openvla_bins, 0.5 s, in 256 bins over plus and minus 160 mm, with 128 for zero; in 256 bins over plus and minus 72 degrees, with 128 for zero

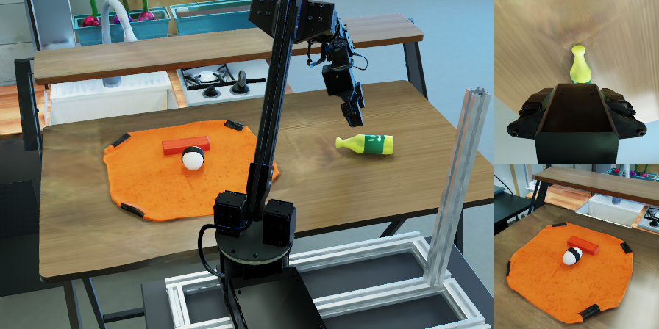R 194 -93 1122, 32 81 50, 18 -57 80, 56. Camera 661, 0 -82 -58

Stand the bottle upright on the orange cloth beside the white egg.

133 136 134 127 126 126 255
